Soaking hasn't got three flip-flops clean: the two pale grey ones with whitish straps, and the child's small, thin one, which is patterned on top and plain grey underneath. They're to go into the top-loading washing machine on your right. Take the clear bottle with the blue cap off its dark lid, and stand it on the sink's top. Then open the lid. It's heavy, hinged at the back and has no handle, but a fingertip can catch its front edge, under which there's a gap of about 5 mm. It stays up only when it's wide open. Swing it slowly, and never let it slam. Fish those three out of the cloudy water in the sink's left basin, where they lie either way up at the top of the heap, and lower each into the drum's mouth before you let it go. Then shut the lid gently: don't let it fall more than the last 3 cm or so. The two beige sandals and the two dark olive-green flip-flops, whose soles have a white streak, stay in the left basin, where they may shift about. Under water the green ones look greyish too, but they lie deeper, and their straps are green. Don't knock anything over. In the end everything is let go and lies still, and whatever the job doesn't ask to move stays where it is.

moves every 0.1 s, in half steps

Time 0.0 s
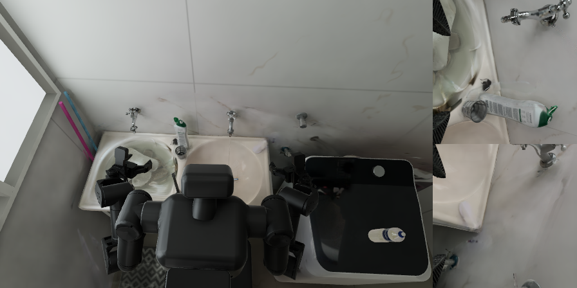C560 R579781396483557580598498522095e563774279 L411787400525560576595498470095e413773281

R509494503501502497500e501500504
R538480509504506494500e504502511
R578456515511512488500e509504522
R619430516517520480500e513506534
R650408508520526477500e515506546
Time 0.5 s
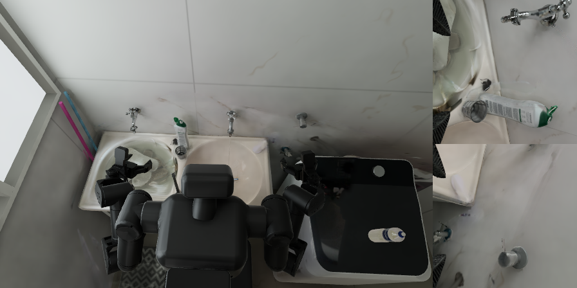C560 R596771398497552586598487512095e564775284 L411787400525560576595498470095e413773281

R675388496523532474500e518506557
R697372472524538471500e523504564
R704364442522542472500e525502572
R708364408524548476500e525498576
R699374375523554480500e523494579
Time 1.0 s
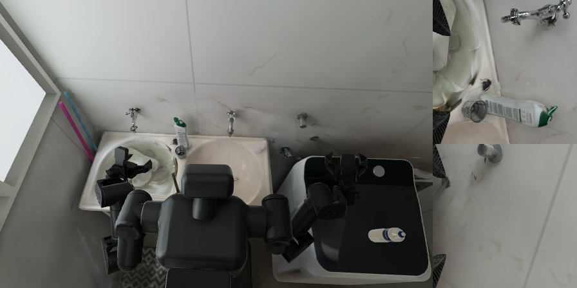C560 R641744388534533588591466478095e569775297 L411787400525560576595498470095e413773281

R687396339520556485500e521490579
R662424313518556492500e522486581
R639464293518558503500e519482580
R608504289516556512500e519478578
R576544293517552520500e516474575
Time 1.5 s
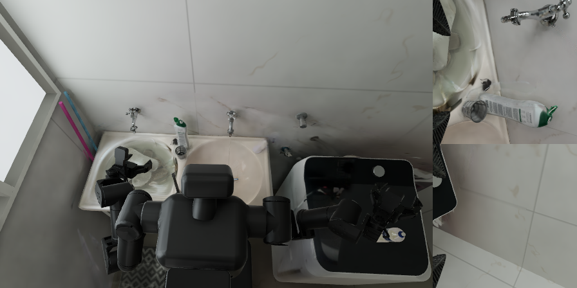C560 R681731335576523561565469430095e574771318 L411787400525560576595498470095e413773281

R544580309517546526500e512472570
R514610336517540532500e511472566
R489630367521534538500e509470560
R471636402521526538500e507470554
R459634431520520536500e505472549
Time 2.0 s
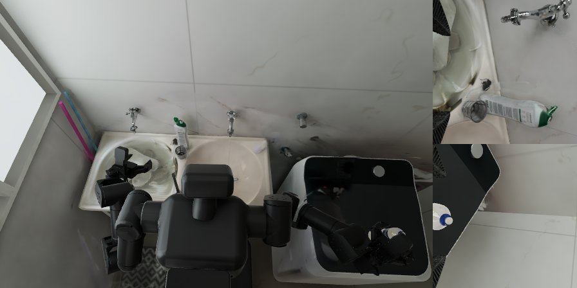C560 R680761300582541540546496411095e576765332 L411787400525560576595498470095e413773281

R453622458519514534500e505474541
R455602479517510528500e504478532
R464572493513506521500e502484525
R477544499508504512500e500490515
R492516501504502505500e500494506
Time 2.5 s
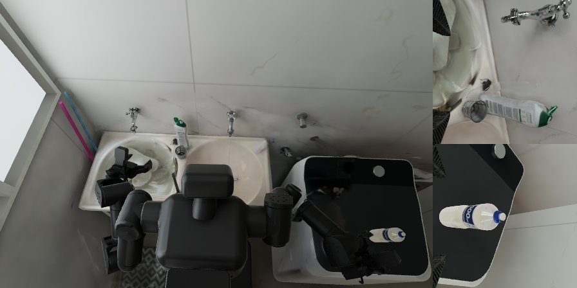C560 R672780295576551540539513409095e577761338 L411787400525560576595498470095e413773281

R498506501
hold
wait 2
R527508498503496497500
R553516495503490497500
R571534498499476492500
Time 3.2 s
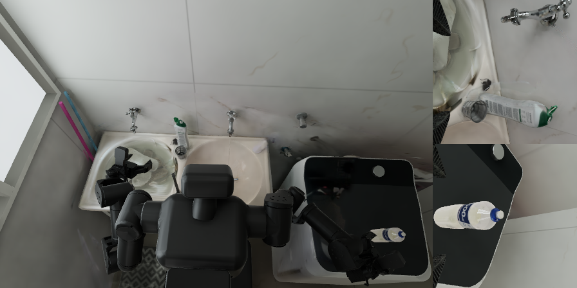C560 R679782297574549546545514412095e581762334 L411787400525560576595498470095e413773281

R582546505498464486500
R551548509496460495500
R522532510496460501500
R509512501496478501500e507516437
R504504492e496512468
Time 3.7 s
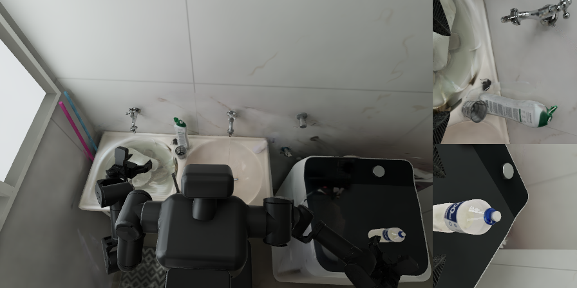C560 R688790300561547564568512427095e587765317 L411787400525560576595498470095e413773281

R498504494
hold
hold
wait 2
R513508513 L482502495496510508500
R525518526 L466506492493520517500
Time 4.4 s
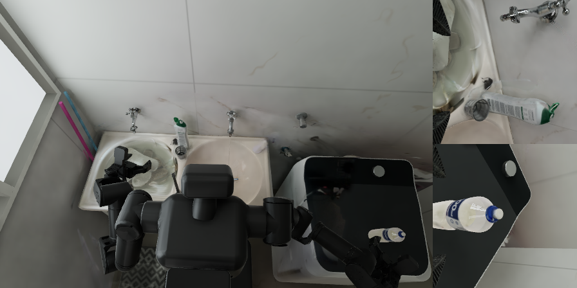C560 R690791300561548563567511427095e586766316 L410787400527562574594501465095e408770281

R532526540 L436510485488532529500
R534526541e499502492 L424512478484542537500
R534526541e501502489 L408512475482546542500
R531530536 L408512475480546542500
R528526535 L405510474477544541500
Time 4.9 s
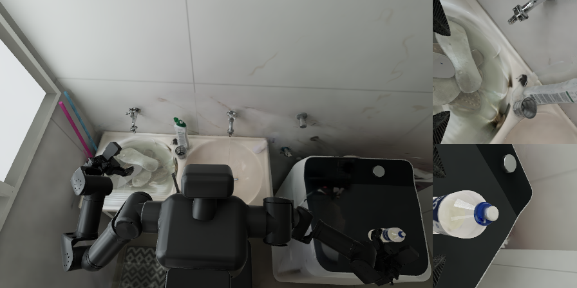C560 R698798309561548563567511427095e587765316 L391789395529580552569520430095e382752281

R528520535 L409508473477544539500
R516512522502498499460 L410506476475544540500
R506502511502498499460 L412506476474542538500
R503498501500500500460 L431502482480534530500
R503500501500500500460 L447502486486524521500
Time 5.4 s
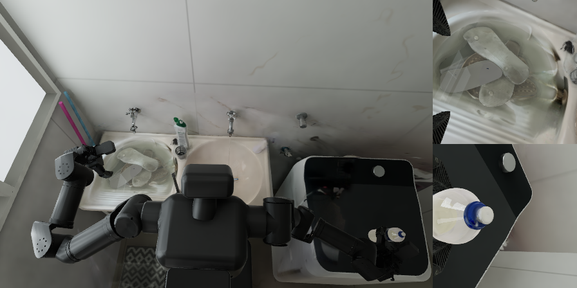C560 R701800313561547564568511428057e588765316 L373790390517595527532520408095e368735287

R502500499500500500460 L472502492494512513500
R500500500500500500460e495506491 L489502497
R500500500500500500460e494506489
R498500501498500501460
R496480499500500500460
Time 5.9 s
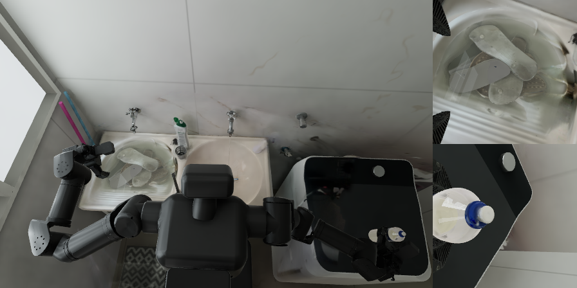C560 R700800312560548564568511427052e588765315 L370790389514596525529520406095e367733288

R496460499
R498442501
R501438502
R503458501
R505480503e499504492
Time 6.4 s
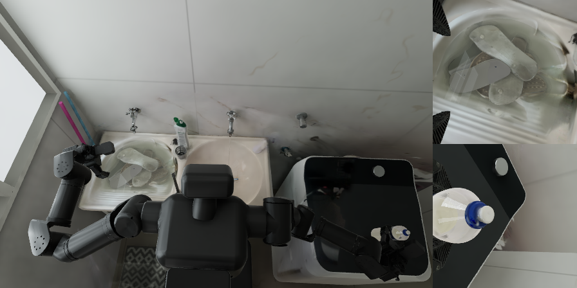C560 R699791312560547564568512427052e589764317 L370790389514596525529520406095e367733288

R503492501e496504489
R502494499
R502492499
R503492501
R503494501
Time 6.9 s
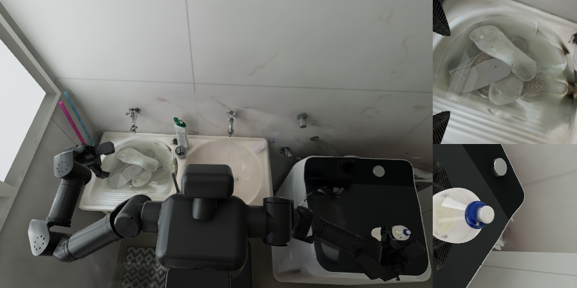C560 R700790313560547564568511428051e588765316 L370790389514596525529520406095e367733288

hold
hold
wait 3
R487486511498488501490
R471470522497478499490
R450462541495460497490
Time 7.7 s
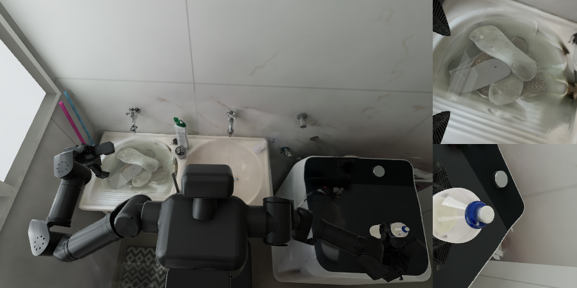C560 R697787315555547569573511433051e588765314 L370790389514596525529520406095e367733288

R433462559492446496490e495514445
R425472568490436495490e494516416
R420484564486432496490
R417494562484430497490
R417498561484430497490
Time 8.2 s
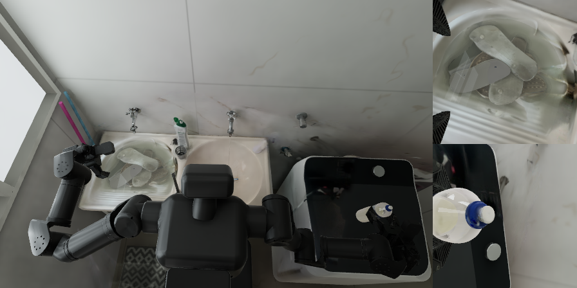C560 R675778336507549587599504489051e589766292 L370790389514596525529520406095e367733288

R415500563484432497490
R415500567484432497490
R412500573486436496490e543452450
R411500577486440496490
R410502579488452495490
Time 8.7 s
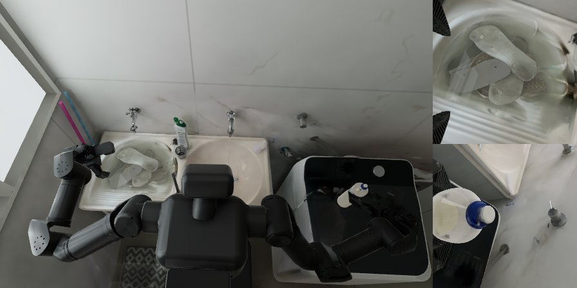C560 R652777356463558573590502544051e597757280 L370790389514596525529520406095e367733288

R409498584492462496490
R407496589497478499490e502498499
R408496593500490500490e494502494
R406506585
R404506588
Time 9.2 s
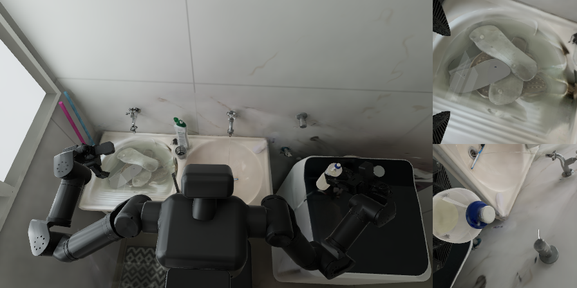C560 R629777379454560566583503555051e597757282 L370790389514596525529520406095e367733288

R406504591
R406504593e494510521
R406506593e497510528
R406510587
R406510591
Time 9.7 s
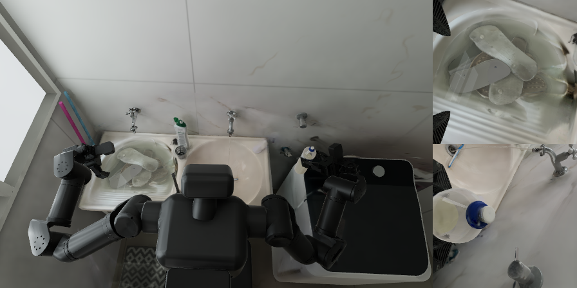C560 R606781401454560565583503555051e594761290 L370790389514596525529520406095e367733288

R404510594
R407512595
R407512595
R407516595
R409520595e456522577
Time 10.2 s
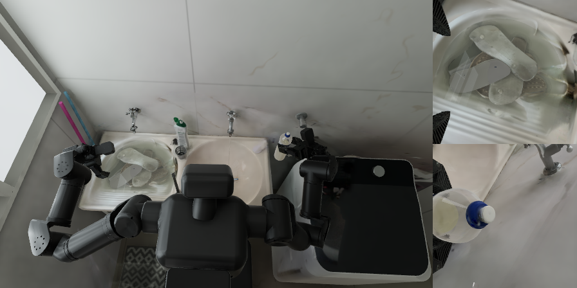C560 R583787424455561565583503556051e589766306 L370790389514596525529520406095e367733288

R409526595e447520578
R407528595
R413536587
R418542583
R445544558
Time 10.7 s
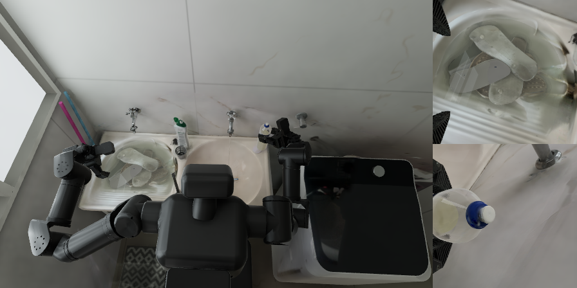C560 R562798444454560565583503556051e577769321 L370790389514596525529520406095e367733288

R467542536
R493540519
R499538511
R504528505
R501522504
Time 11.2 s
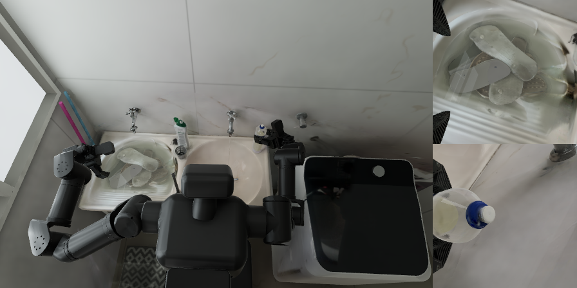C560 R559807447454560565583503556051e574770323 L370790389514596525529520406095e367733288

R501510504
Re514496498
R501496504502500499516e518494496
R506498500501500497516
R506496500501500497533
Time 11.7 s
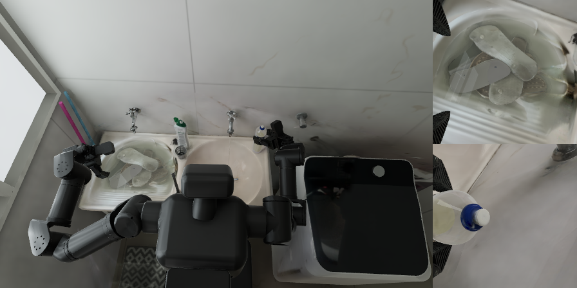C560 R559808447454560566583502556064e576770322 L370790389514596525529520406095e367733288

R504496501500502500525
R506498498500502500526
R505496496500500500516
R513486481500500500509
R524476469
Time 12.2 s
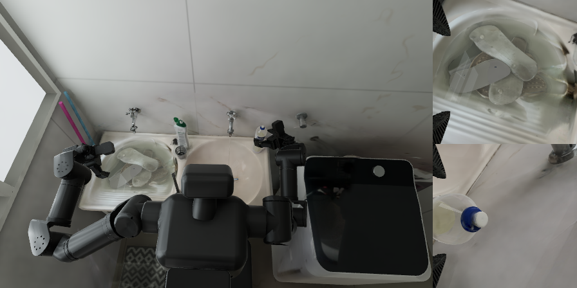C560 R560806446454559566583502556094e576770321 L370790389514596525529520406095e367733288

R536464455e534496462
R541458445e536494457
R539462452
R529472461
R516486478
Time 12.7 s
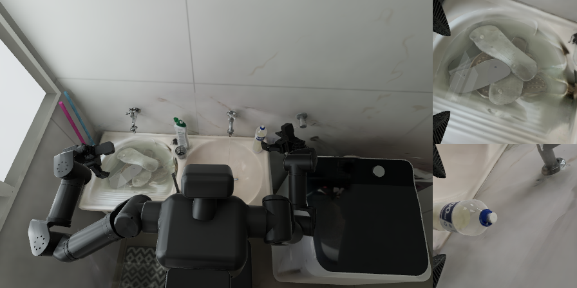C560 R567796436454559566583502556095e583769313 L370790389514596525529520406095e367733288

R508498491
R501502496
R501502496
hold
hold
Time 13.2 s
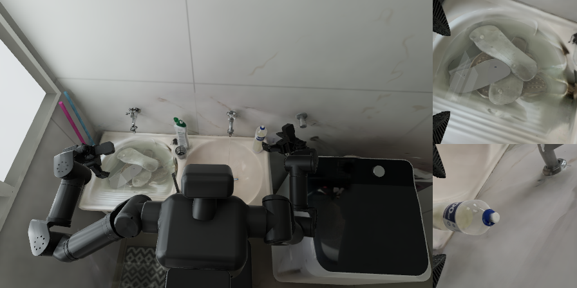C560 R568796435454560566583502556095e584769311 L370790389514596525529520406095e367733288

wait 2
R514494477500500494500
R527490453499500490500
R545500418498504475500
R554512394498506461500
R552528374498504448500
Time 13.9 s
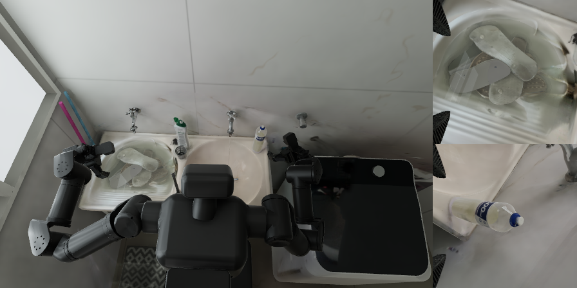C560 R578795418470568568583483553095e587766295 L370790389514596525529520406095e367733288

R551538366497504440500
R544546357495502439492e498460349
R540546357495500439492e488446351
R533548355496496441489
R534548352494494443492
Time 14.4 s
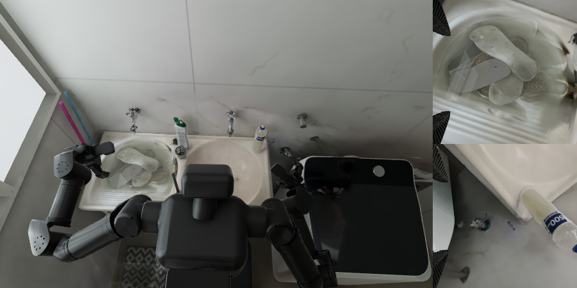C560 R593801387513571570561439550085e587753260 L370790389514596525529520406095e367733288

R536548350492492448491
R537546347491490452494
R543542347488488458492e451378394
R551538345487486460494e448378412
R562532346487488466492
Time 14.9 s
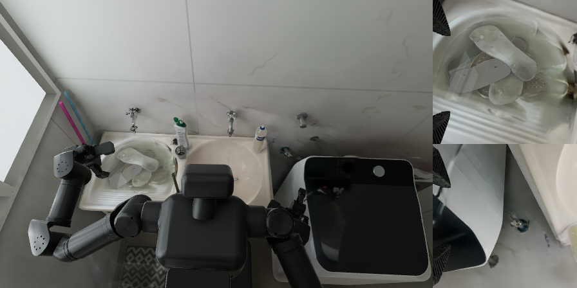C560 R604808354533562571526422557075e579725235 L370790389514596525529520406095e367733288

R562530348485488473495
R566526353483486480493
R567524355481484485495
R573520356480484490492
R574520358477484495494
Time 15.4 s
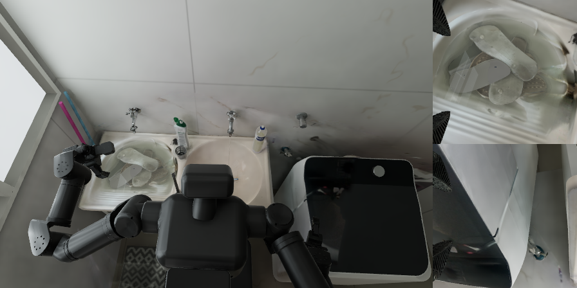C560 R619813321531566568507427568065e579699231 L370790389514596525529520406095e367733288

R577522362477486499492e522438516
R577524366476486504495e530456520
R580528371475486508494
R582530375476486512500
R579540386478488516500
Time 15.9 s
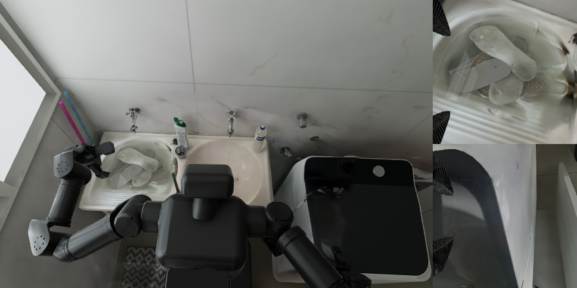C560 R637819289517580558503441581057e590691239 L370790389514596525529520406095e367733288

R577548393476490518500
R556552432483492514500e557552540
R536552463490494507500e536558526
R514532491
R504512501
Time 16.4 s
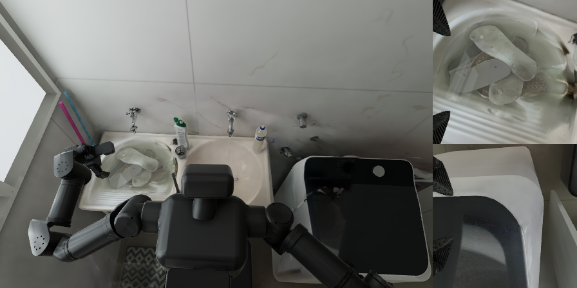C560 R647829277508586550503450587057e602699247 L370790389514596525529520406095e367733288

hold
R497502497
hold
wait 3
R497516505
R494534513
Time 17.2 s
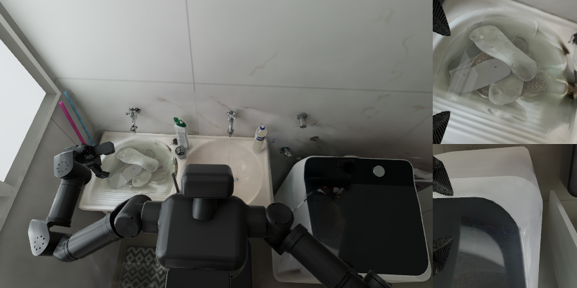C560 R646831277507587550504450587057e602701247 L370790389514596525529520406095e367733288

R493540519
R494534521
R498524520
R499516517
R503508516
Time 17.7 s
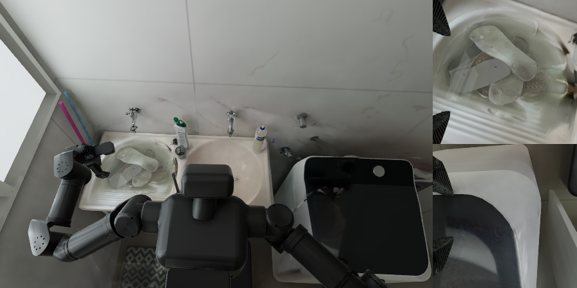C560 R645838281507587550504450587057e603706248 L370790389514596525529520406095e367733288

R503506516
R502504520
R502502525
R500500534
R501498544
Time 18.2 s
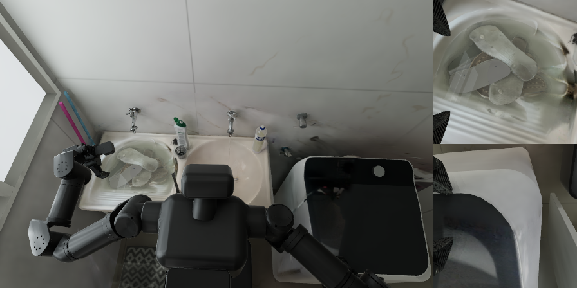C560 R645839282508588547504452588057e603706248 L370790389514596525529520406095e367733288

R503496543
R503494543506500500500e497508499
R503494543508498499500e497508497
R503494543508498499500
R503490541508500499500
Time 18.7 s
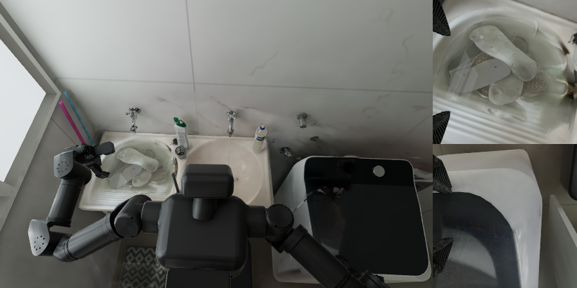C560 R645840282507589546504454589060e602707248 L370790389514596525529520406095e367733288

R503486541508500499507
R503482541510500499500
R503480541510500499500
R503476541511498501500
R503476541511498501500
